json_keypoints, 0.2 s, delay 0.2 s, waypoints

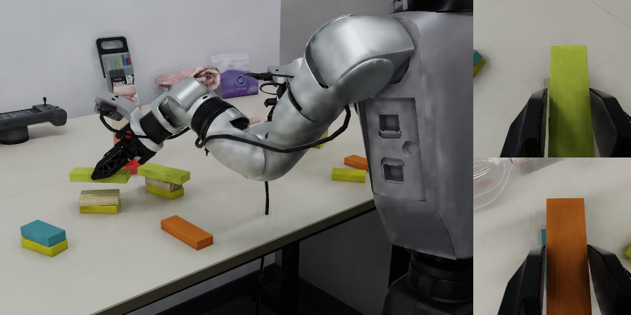R 417 -143 56, 64 -26 -72, -36 -93 1, 28. L 388 265 67, 52 58 -62, 73 -68 -2, 28. Camera -393 630 386, 73 -60 -34, -63 -77 0
{"right": {"points": [340.0, -112.1, 142.4, 425.9, -120.7, 55.6, 408.3, -165.7, 56.1]}, "left": {"points": [325.3, 195.7, 141.4, 405.8, 249.0, 66.2, 370.7, 281.8, 67.1]}}

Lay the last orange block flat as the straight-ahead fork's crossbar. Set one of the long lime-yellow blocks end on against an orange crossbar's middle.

{"right": {"points": [309.9, -113.0, 148.4, 399.7, -97.5, 69.7, 401.0, -117.5, 69.7]}, "left": {"points": [267.7, 217.3, 149.3, 359.4, 237.3, 73.9, 353.3, 256.3, 74.1]}}
